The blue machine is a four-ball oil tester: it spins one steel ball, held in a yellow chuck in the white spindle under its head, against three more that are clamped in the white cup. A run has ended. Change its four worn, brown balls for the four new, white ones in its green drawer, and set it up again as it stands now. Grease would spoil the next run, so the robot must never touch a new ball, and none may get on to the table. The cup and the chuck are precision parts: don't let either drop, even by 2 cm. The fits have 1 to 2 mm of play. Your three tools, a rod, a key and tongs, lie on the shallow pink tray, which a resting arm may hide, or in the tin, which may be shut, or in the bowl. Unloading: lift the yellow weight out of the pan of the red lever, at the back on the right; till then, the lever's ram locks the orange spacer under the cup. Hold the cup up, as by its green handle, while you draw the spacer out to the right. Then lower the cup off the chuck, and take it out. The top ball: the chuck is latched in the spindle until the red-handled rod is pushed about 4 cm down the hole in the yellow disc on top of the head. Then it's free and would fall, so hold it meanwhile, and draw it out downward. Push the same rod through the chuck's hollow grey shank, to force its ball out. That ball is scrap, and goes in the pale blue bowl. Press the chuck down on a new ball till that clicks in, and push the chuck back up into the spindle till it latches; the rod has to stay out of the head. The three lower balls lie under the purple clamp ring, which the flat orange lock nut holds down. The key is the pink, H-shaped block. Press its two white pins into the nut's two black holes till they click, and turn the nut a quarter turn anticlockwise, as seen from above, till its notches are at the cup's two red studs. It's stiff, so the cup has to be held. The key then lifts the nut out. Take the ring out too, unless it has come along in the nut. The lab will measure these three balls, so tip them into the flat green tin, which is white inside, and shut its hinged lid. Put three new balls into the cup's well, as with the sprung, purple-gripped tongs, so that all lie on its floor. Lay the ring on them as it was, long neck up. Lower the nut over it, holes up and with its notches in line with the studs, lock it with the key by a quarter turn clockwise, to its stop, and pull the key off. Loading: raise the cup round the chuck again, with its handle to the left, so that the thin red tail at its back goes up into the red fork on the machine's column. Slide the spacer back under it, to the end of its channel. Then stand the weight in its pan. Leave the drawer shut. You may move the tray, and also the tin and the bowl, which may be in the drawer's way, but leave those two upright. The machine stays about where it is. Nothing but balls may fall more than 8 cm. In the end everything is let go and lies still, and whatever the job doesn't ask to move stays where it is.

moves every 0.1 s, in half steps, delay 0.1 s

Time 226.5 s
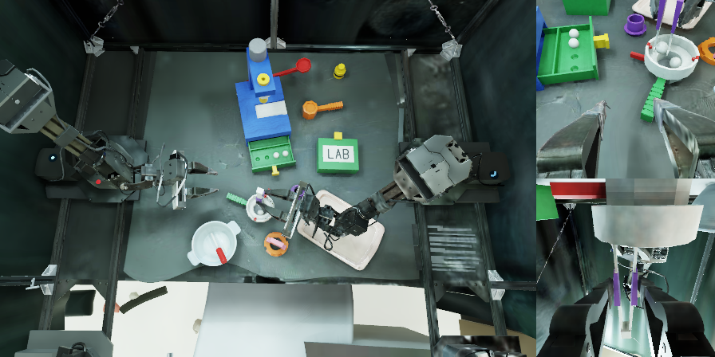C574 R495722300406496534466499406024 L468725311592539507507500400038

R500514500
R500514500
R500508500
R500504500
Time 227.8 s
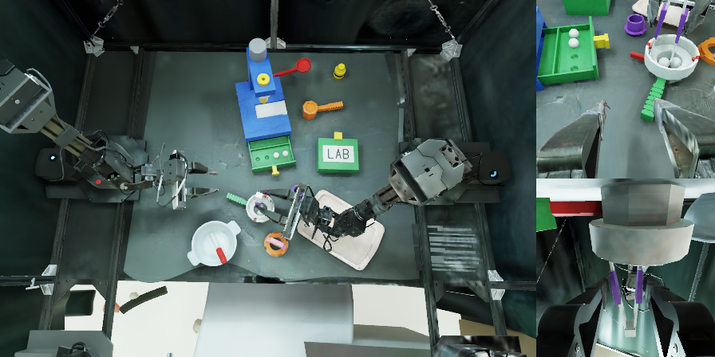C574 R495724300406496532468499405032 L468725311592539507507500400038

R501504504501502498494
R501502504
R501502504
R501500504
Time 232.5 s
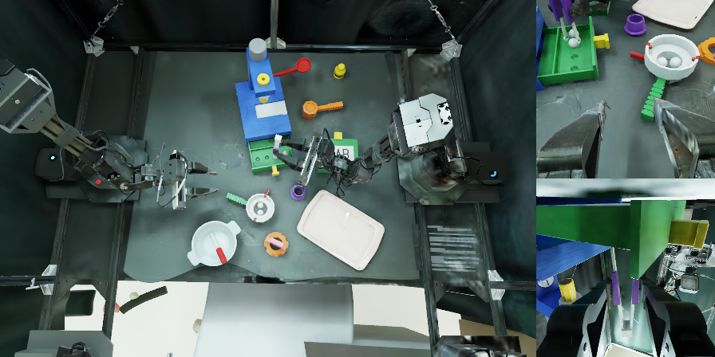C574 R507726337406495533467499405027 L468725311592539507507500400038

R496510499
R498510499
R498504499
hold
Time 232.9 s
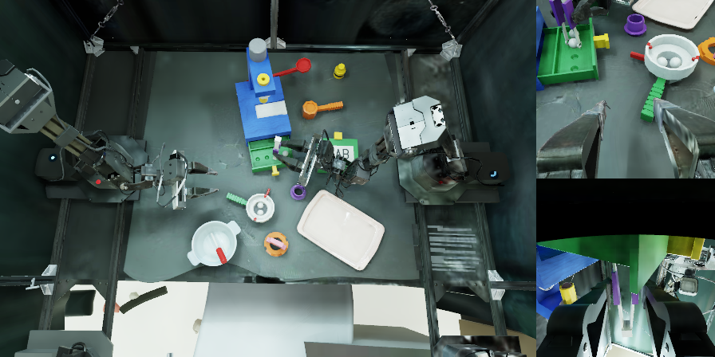C574 R507728337406495533467499405027 L468725311592539507507500400038

hold
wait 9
R500500500500500500489
R500500500500500500489
R500500500500500500492
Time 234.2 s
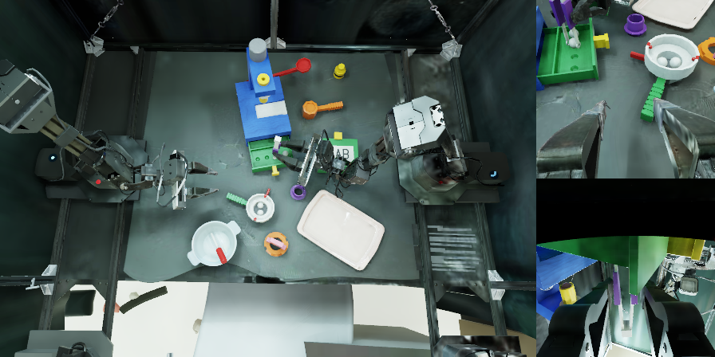C574 R507728337406495533467498405024 L468725311592539507507500400038

R500500500500500500492
R500500500500500500492
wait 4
R500474500
R500448500
R490440478502502501490
R482448455504502501490
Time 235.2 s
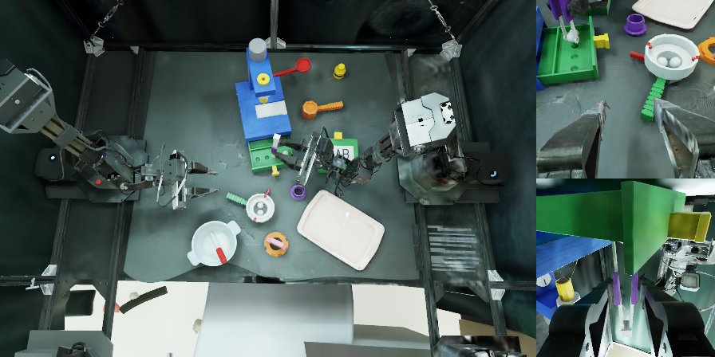C574 R506721337406494534466498406024 L468725311592539507507500400038

R476464428
R470470414503498503490
R470478418
R477480418
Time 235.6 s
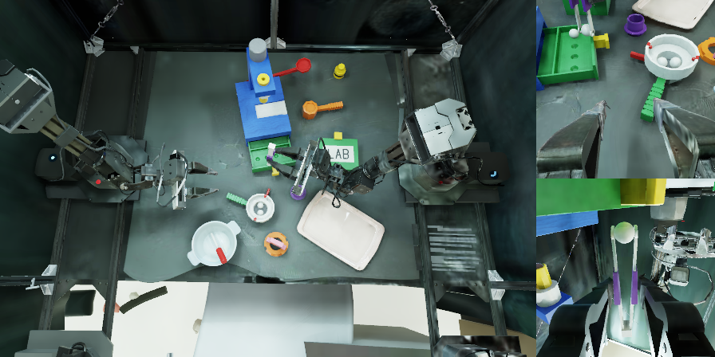C574 R501717325406493534466500406024 L468725311592539507507500400038

R482486415
R484490416
R489496419498498499490
R494500429
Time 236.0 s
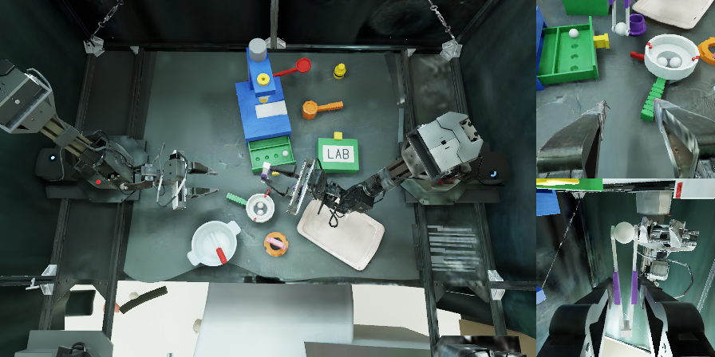C574 R498715313406492534466499406024 L468725311592539507507500400038

R496498436499498498490
R497500447
R498500458
R499502468499498498490
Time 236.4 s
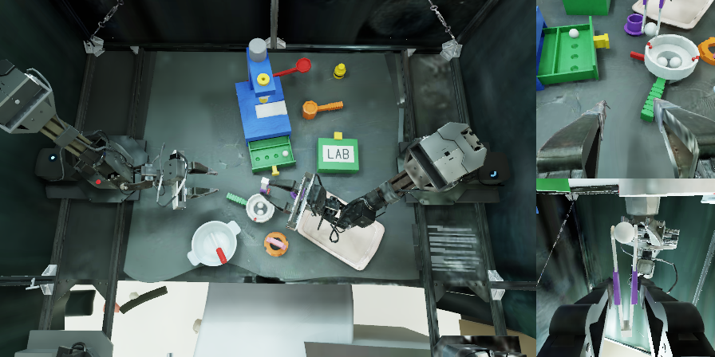C574 R498714304406493534466498406024 L468725311592539507507500400038

R499508475
R499512477
R501514477
R500514479
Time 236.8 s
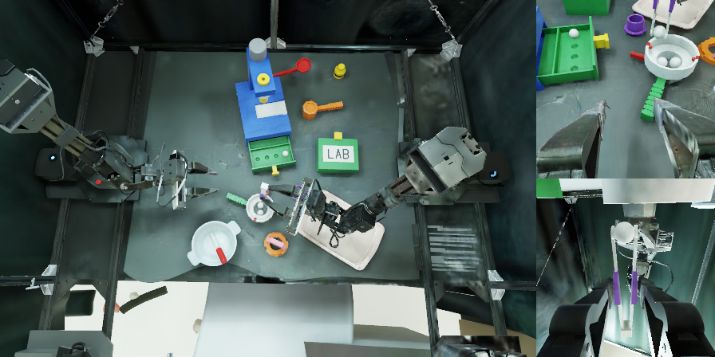C574 R498716302406495534466498406024 L468725311592539507507500400038

R499512481
R499512481
R501504482
R501500484
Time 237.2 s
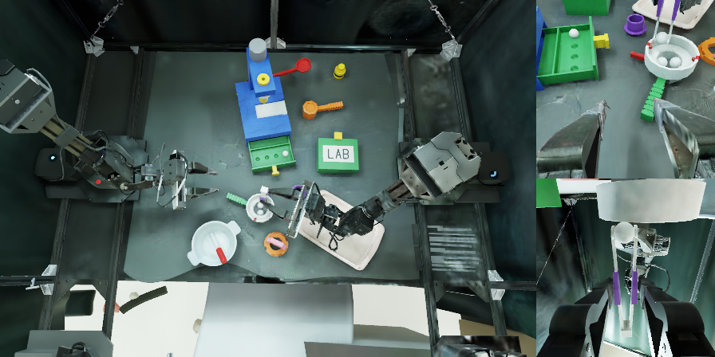C574 R498718300406495534466499406024 L468725311592539507507500400038

R500500487
R500498487
R499498489
R499498489
R499498489
R500500494
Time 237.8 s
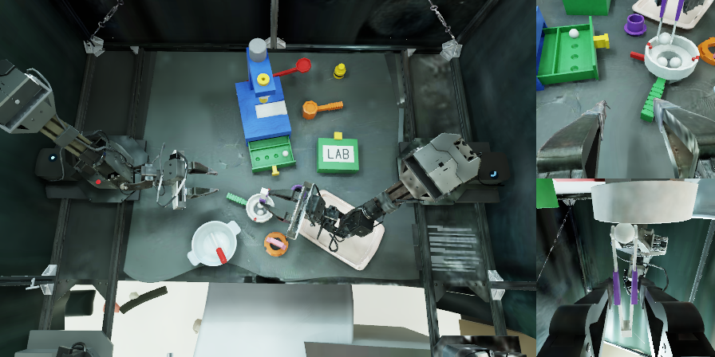C574 R498718299406495533467498406024 L468725311592539507507500400038

hold
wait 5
R502508499
R502516501
R502518501499500498490
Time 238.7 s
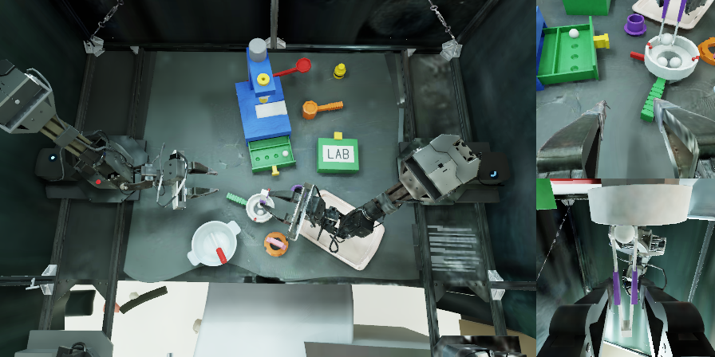C574 R498719299406495533467498406024 L468725311592539507507500400038

R502514501
R502514501
R502516501
R501516502
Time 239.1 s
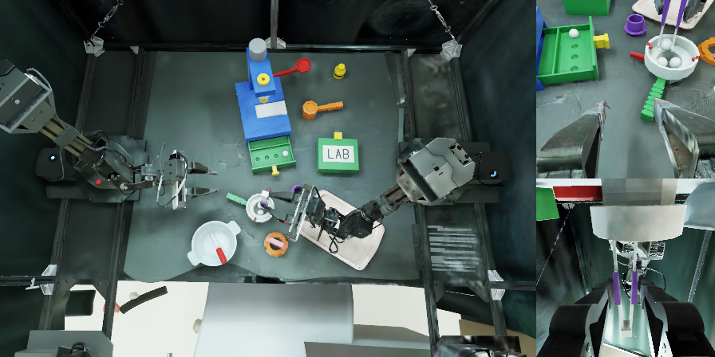C574 R498722298406496533467498406024 L468725311592539507507500400038

R499514502
R499510502
R499504502
hold
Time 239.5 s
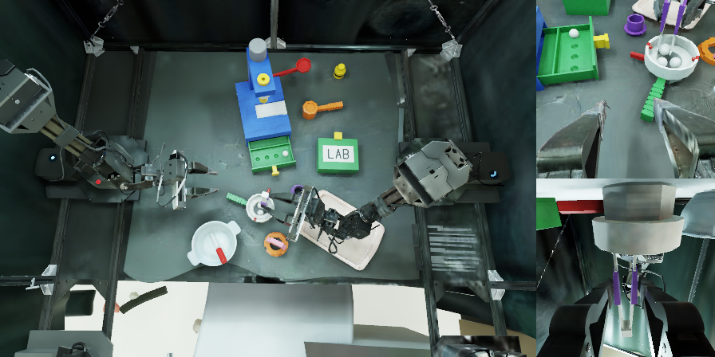C574 R498724298406496533467498406024 L468725311592539507507500400038

hold
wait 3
R499502502500500500514
hold
R499500502501500498496
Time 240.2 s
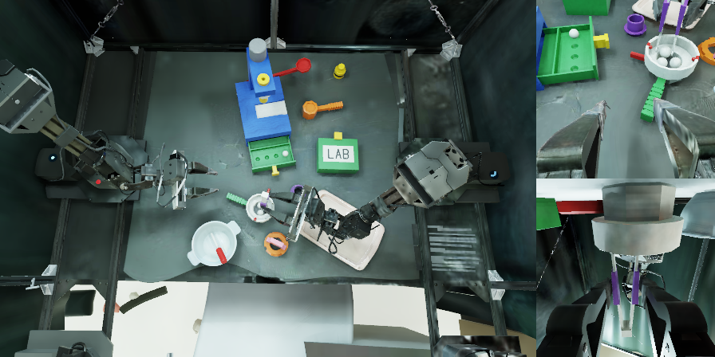C574 R498724298406496533467498405031 L468725311592539507507500400038

R499500502500502500489
R499500502500502500494
hold
hold
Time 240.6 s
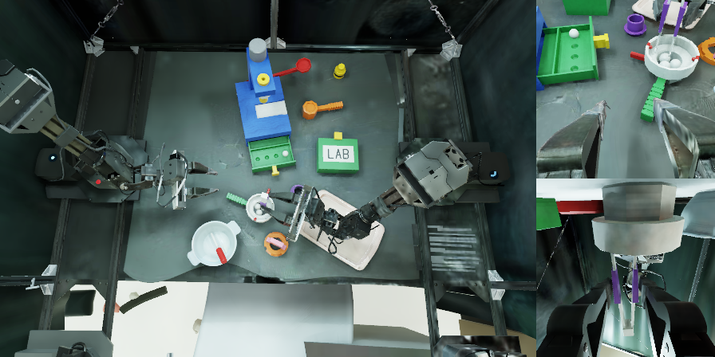C574 R498724299406496533467498406027 L468725311592539507507500400038

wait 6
R500474500
R502450501
R498428493501496498500
R495422488499492498500
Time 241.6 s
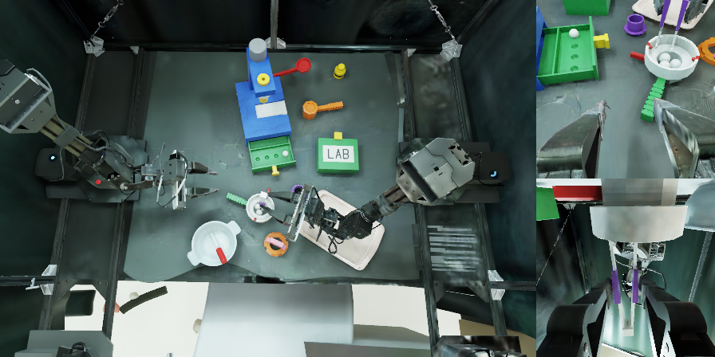C574 R497718298406496533467499406027 L468725311592539507507500400038

R489440474500484492500 L512496472497508503500
R484452462501478490500 L523492444492516506500
R480462456504476487500 L533488424489522507500
R486472471503482490500 L526488441493516504500
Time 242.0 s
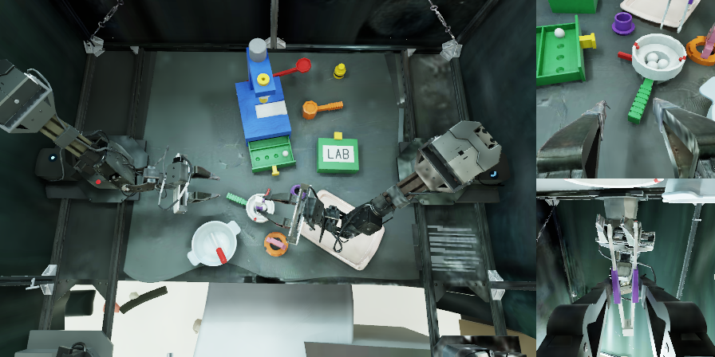C574 R495711291402503522479503402027 L471725304591542498500496400038

R486468471504482493500 L524486440494518505500
R484464468504480493500 L526484428494522507500
R484458464506478493500 L529482419493526508500
R489464476504484495500 L523484438496520505500
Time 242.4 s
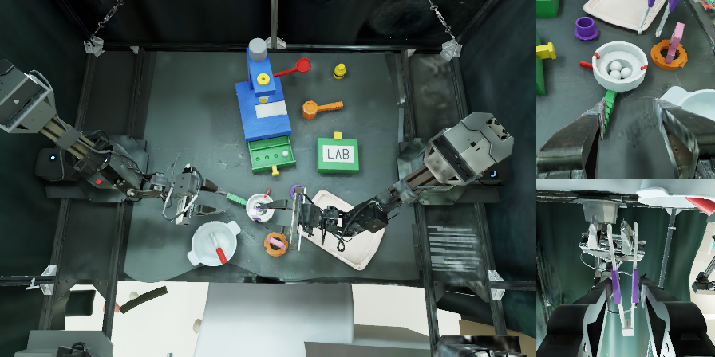C574 R493708285401509509492508401027 L475723293588546486489491401038

R491466474506484495500 L518486439498520506500
R493464469508480494500 L519482429500526508500
R491460466510478495500 L520480420499530510500
R496464463513474491500 L517478417501532511500
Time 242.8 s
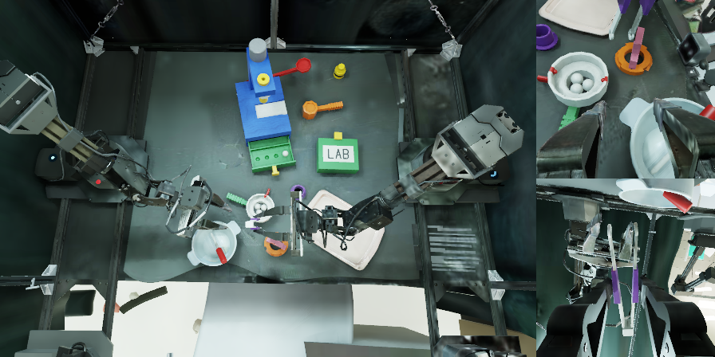C574 R493706279401514499502513401027 L477721283583549475477489403038

R498466464516472490500 L517478417503534511500
R499468475512480493500 L513482435503528509500
R504470472516478494500 L511480436507530511500
R508474467519472491500 L508482433511532514500
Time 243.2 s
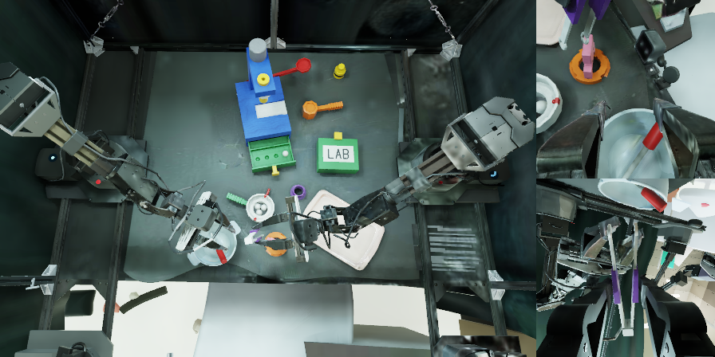C574 R494703272404522484521523405027 L479719268571557460458489410038

R514480467524468489500 L506484433514536515500
R517484472524470489500 L501488440516536517500
R520488477526470489500 L498494451520536516500
R521492479526470489500 L496496463522534517500
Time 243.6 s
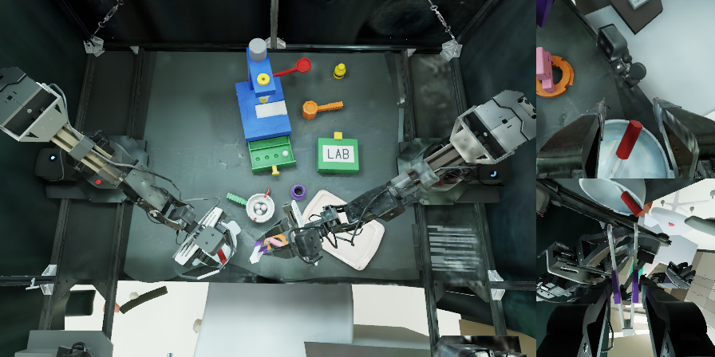C574 R498704265411535469542535417027 L477718257554569451440491421038

R525500487527472487500 L494500477524532518495
R528502490527472487500 L494500484526530518495
R529506494527472487500 L495504496528528519500
R532510499529472488500 L494506505530526519500
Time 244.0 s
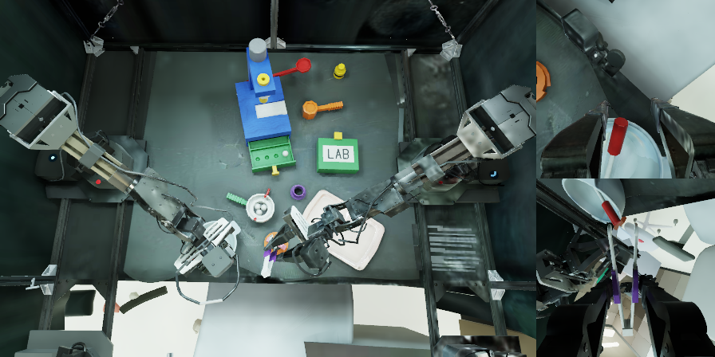C574 R504708262422549461561544434027 L475721254535582455426495433033

R534514506529472486500 L496508513532524520500
R535516508527474485500 L494506519532524518500
R538520512525476485500 L494506527532522518500
R539522516524476482500 L494504534532520520500
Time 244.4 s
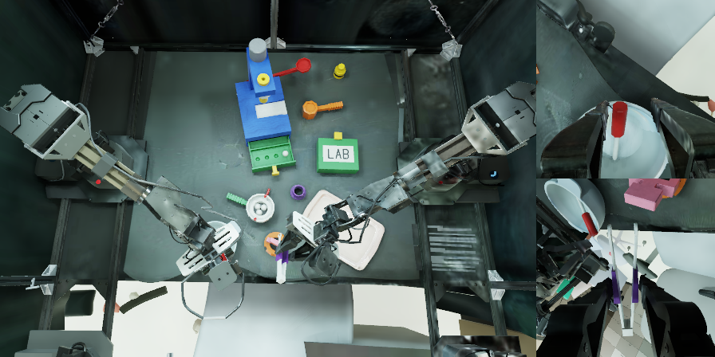C574 R511713262435564459576549457027 L472724257517594469417497444033

R538522520525478485500 L495502536532516520500
R534518521521480485500 L498498535528512517500
R528510519518484489500 L500496529521510513500
R521510519514490489500 L503492518511506505500
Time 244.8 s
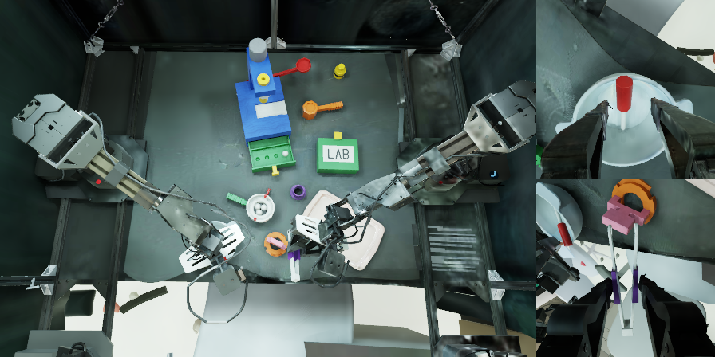C574 R518719264447575461585546475027 L470727263505599485413496450033

R514504517508492494500 L506488508
R512502514506494493500 L508486502
R511502514506496495500 L508486500
R509498511506498495500 L509486498
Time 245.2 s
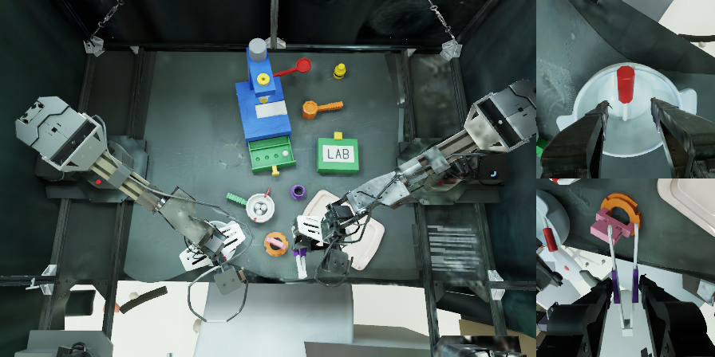C574 R521722266454581463589543484027 L470727264502599489413496452033

R509500513506498495500 L509486498
R511502512506496495500 L506488500
R508498509 L504490499
R504494507 L502492499
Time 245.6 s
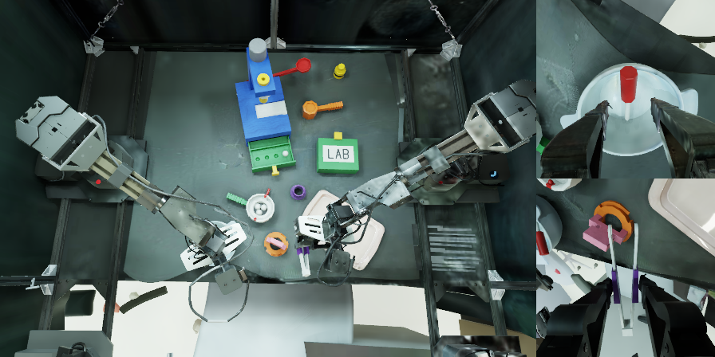C574 R523723268457583465590542489027 L471726264503599488413497452033

R500492506 L501494498
R500496506 L500496500
R500496506 L500496500
R500496506
R501496504
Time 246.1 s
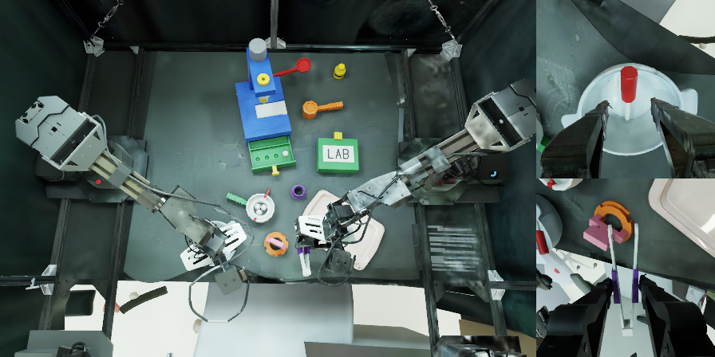C574 R523722268457583465590542489027 L471726264503599488413497452033

R503500505
hold
hold
hold
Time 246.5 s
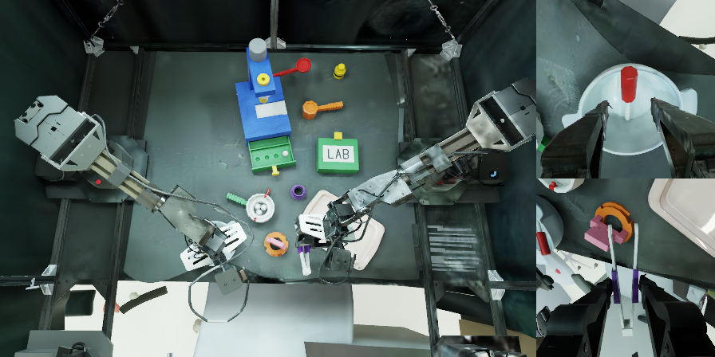C574 R523722268457583465590542488027 L471725264503599488413497452033

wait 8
R519514514511490491500
R541530525522480482500
R554538537528476477500
R558540543528476475500
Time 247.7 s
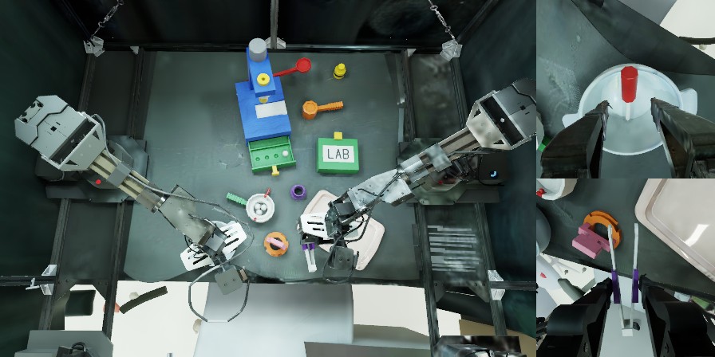C574 R529726272467590470594535501027 L471725264503599488413497452033

R561538548529476473500
R562538550529476473500
R565536553528474471500
R564534553526476470500
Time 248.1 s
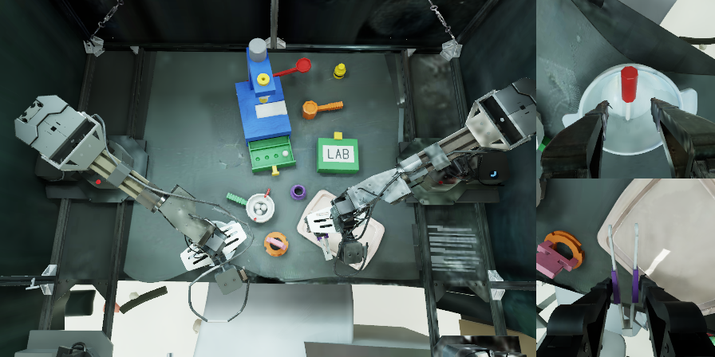C574 R540731280485597482596518520027 L471725264503599488413497452033

R545524537519484479500
R538530532516488482500
R537532530514488481500
R534532527513488483500
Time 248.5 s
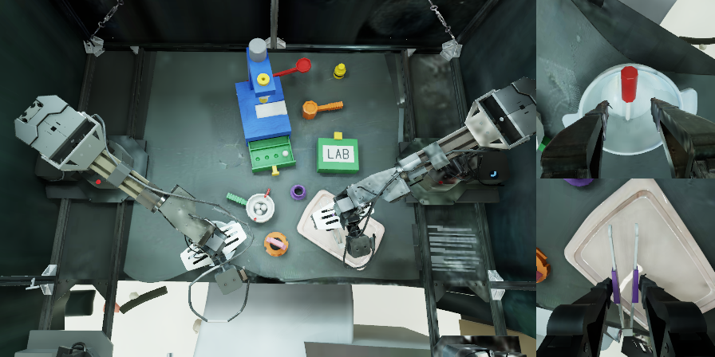C574 R546734286496599490596507528027 L471725264503599488413497452033

R522536517510494488500
R514538510507496492500
R508536507504498495500
R507532504
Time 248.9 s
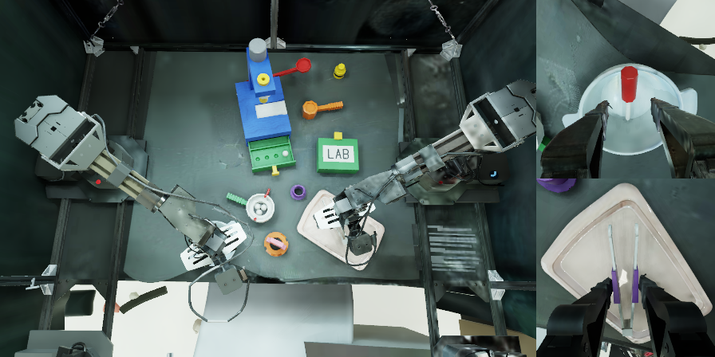C574 R549739288501600494595501532027 L471725264503599488413497452033

R505530504
R505524504
R506524502
R506526502
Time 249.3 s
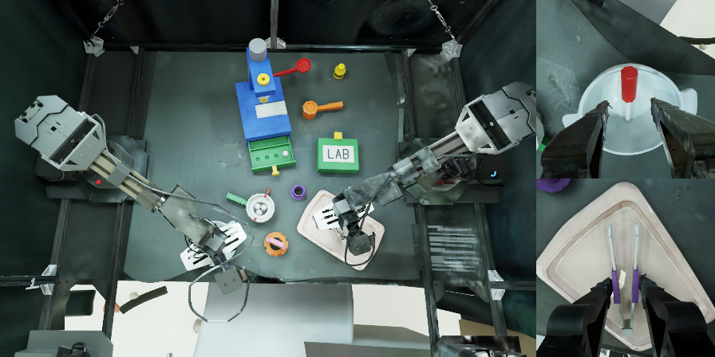C574 R549741288501600494595501532027 L471725264503599488413497452033

R508526502
R508522502
R508516502
R508514502
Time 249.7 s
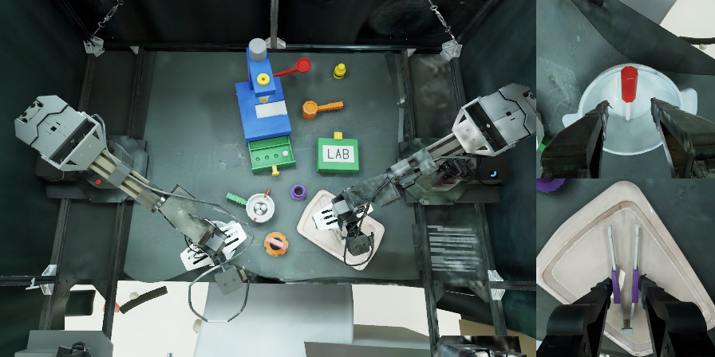C574 R549743288501600494595501532027 L471725264503599488413497452033

R506512502
R508512502
R506508502
R504504501
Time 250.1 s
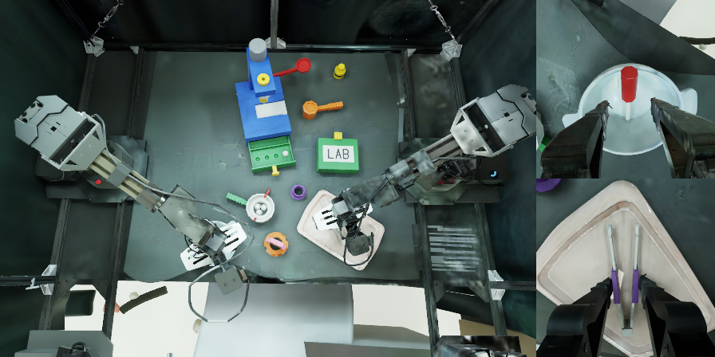C574 R549744289502600495595500532027 L471725264503599488413497452033

hold
R500502500501498498517
R500500500500498500517
R500500500500500500510
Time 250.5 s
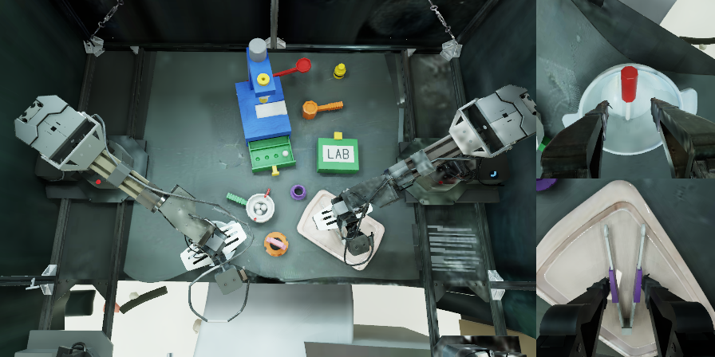C574 R550745289503600495595499533038 L471725264503599488413497452033

hold
hold
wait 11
L501512498504498499495
L499524496509500497495
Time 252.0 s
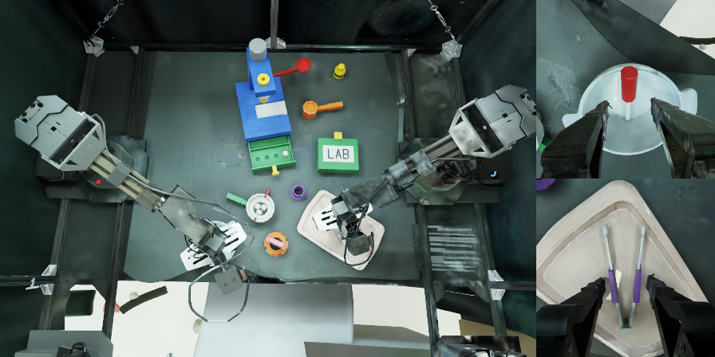C574 R550745289503600495594499533043 L471725264503599488413497452032

L500532494507498496500
L497538491
L495532494
L496530499
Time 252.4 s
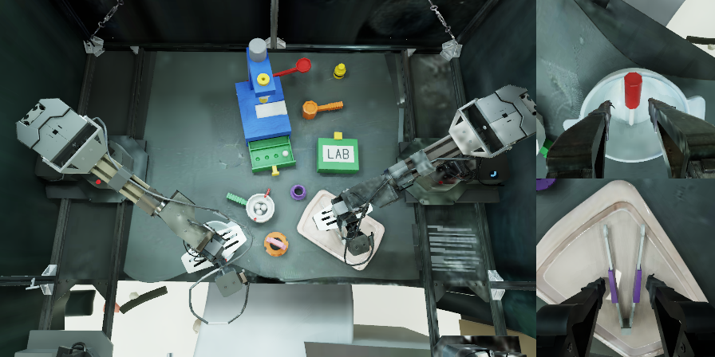C574 R550745289503600495594499533043 L472729264506599491413501451029

L496528499
L495530496
L495528496
L495528496
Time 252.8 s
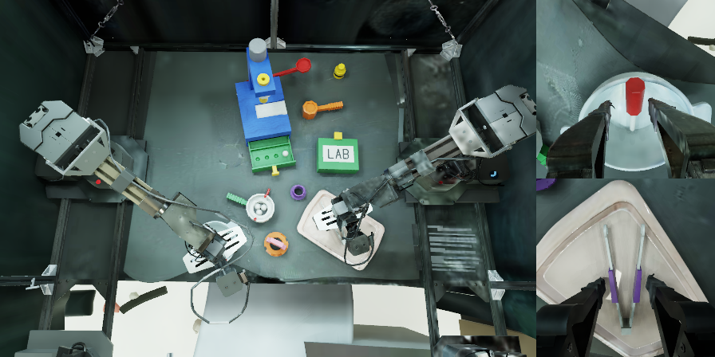C574 R550745289503600495594499533043 L472731264507599491413501451029

L495524496
L496518499
L494514498
L494512498
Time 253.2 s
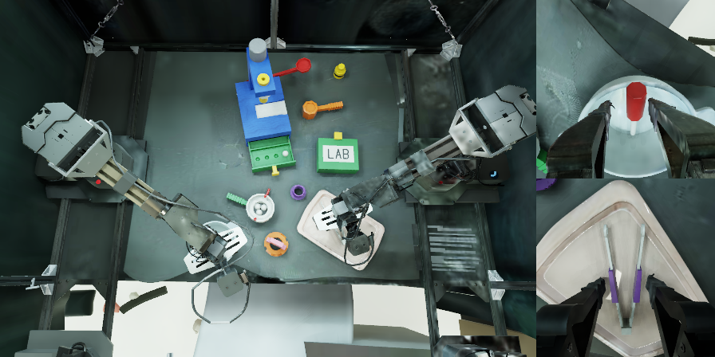C574 R550745289503600495594499533043 L472733264506599491413501451029

L494512498
L494512498
L496510499
L498506499501500502471
L498502499501500502471
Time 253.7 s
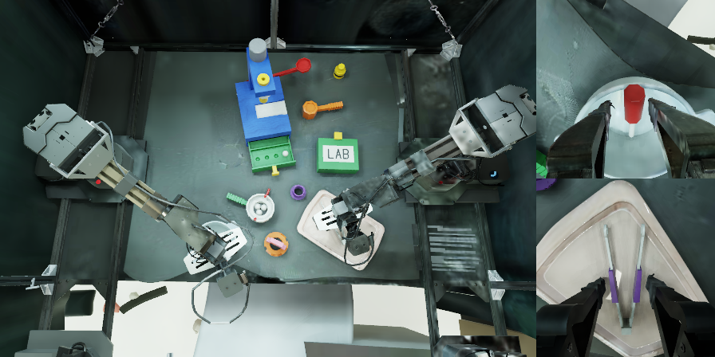C574 R550745289503600495594499533043 L471735264505599492413501451015

L498500499502500501485
L501500498500500500486
L501500498500500500486
hold
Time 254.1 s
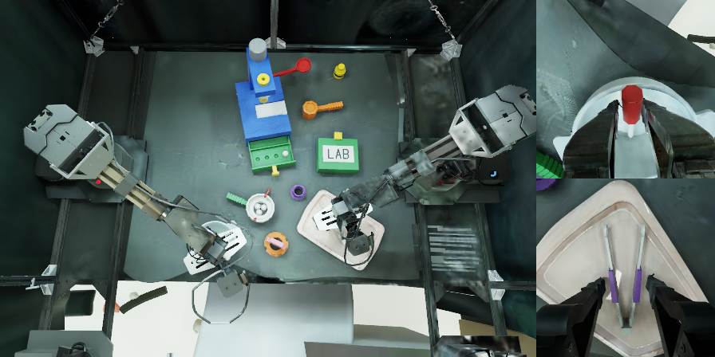C574 R550745289503600495594499533043 L471735264505600492413501451015

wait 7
R497464503 L502462501
R494428507498502499500 L504424501498500499490
R484432518493510504500 L527408508490494493490
R479452529487516509500 L548404514481488486490
R477474535484518510500 L556418523481486486490
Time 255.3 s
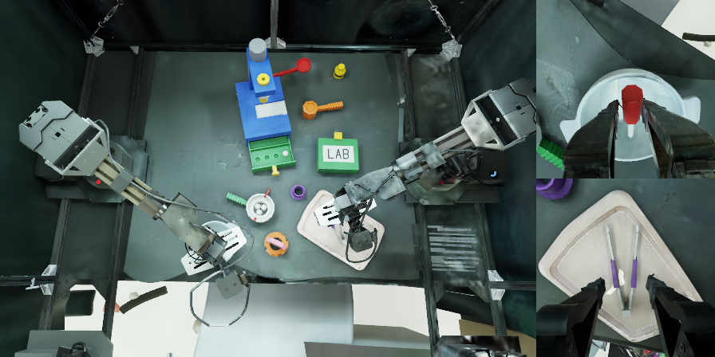C574 R548735291501600491596501528043 L473725264505599489414499449015

R481482536484518510500 L563424534480484484490
R487490538484520510500 L566428539480482484490
R485492537483520509500 L568426539479482481490
R489496528488514507500 L553440531482486484490
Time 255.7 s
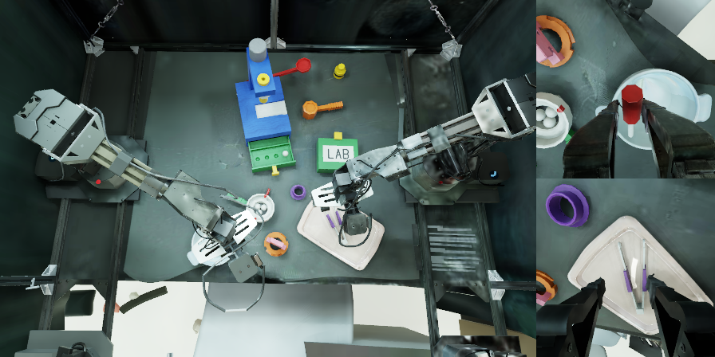C574 R544731297492598482598511517043 L482716269513597480419499441015

R489496528488516505500 L550440534484486483490
R489494530486516506500 L551434538482484482490
R487494536483518507500 L559426547481482480490
R489496528488516507500 L549438540486486483490
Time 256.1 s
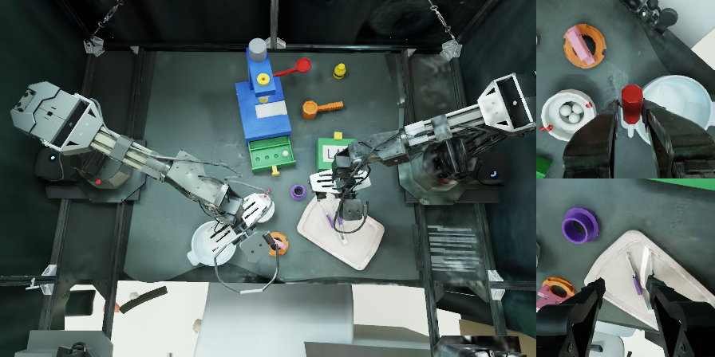C574 R541729303486596474598516507043 L490709274521594473424498435015

R490496526486516506500 L545438545487486481490
R489496528483518507500 L544434549485486479490
R485494537483522507500 L551426559484482478490
R489496528488516505500 L541440550489484482490
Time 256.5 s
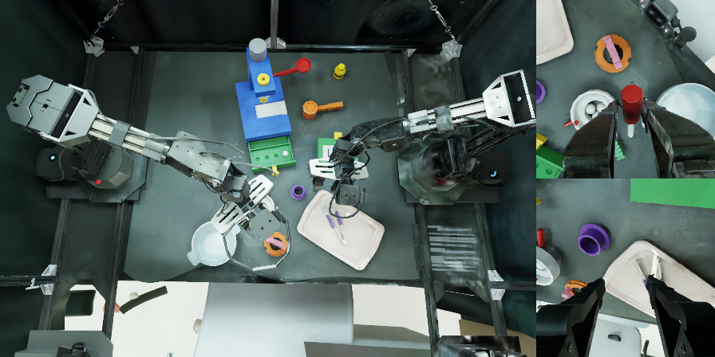C574 R539728308478592468597522495043 L497702282530590468430499429015

R490498526486516504500 L537440551489486482490
R488496528483516507500 L536434555489486480490
R485494537483520509500 L541426566488482478490
R489496528486518506500 L533440558491484481490
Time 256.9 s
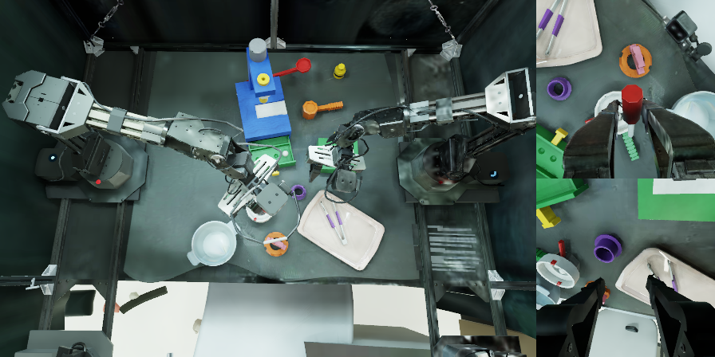C574 R536726312471588463596525486043 L501696288538586466435499424015

R490496526486516504500 L528442559491486481490
R489496528484518506500 L527438562491486481490
R486496533481520507500 L530432574490482478490
R492500527486516504500 L525444564493484483490
